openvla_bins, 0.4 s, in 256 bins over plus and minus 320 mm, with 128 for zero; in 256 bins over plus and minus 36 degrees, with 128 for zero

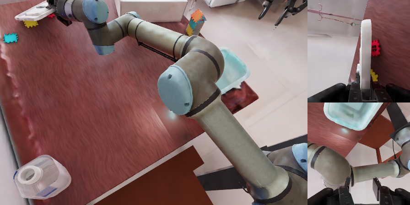R 328 -237 511, -48 85 20, 85 51 -10, 42. L -429 -390 766, -80 -29 53, 23 67 71, 13. Camera 686, 17 -45 -88

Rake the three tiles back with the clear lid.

128 128 128 128 128 128 121 128 129 130 128 128 128 0
